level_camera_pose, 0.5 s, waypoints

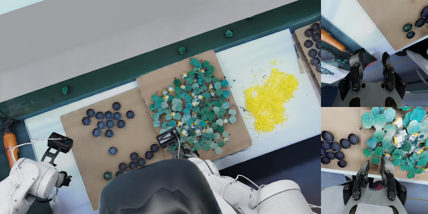R 67 1275 35, -17 94 30, 87 0 49, 30. L -316 1202 -32, 0 100 0, 94 0 -35, 46. Camera 1296, 0 99 15, 100 0 0
R517819259483594530587500549030 L421801242500600500594500465046

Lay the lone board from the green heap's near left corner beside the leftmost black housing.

R517822258483594530587500549029 L421801242500600500594500465048
